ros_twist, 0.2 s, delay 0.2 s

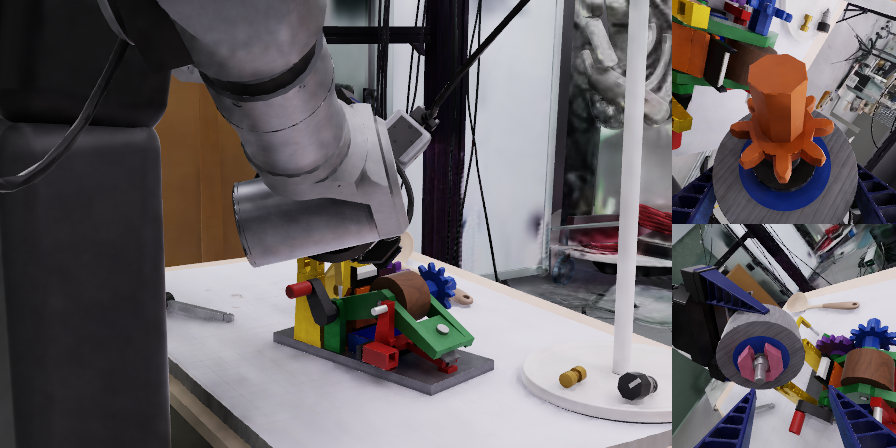R 221 -53 188, 57 81 -15, 56 -52 -64, 58. L 252 26 197, 17 -79 -59, 52 -44 73, 90. Camera -261 -909 385, 47 86 -21, 88 -48 0

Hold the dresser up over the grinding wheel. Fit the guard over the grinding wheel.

right_twist: {linear: {x: 0.043, y: -0.012, z: -0.036}, angular: {x: -0.25, y: 0.21, z: -0.02}}
right_gripper: {position: 0.058}
left_twist: {linear: {x: 0.011, y: 0.041, z: 0.009}, angular: {x: 0.11, y: 0.06, z: -0.32}}
left_gripper: {position: 0.050}
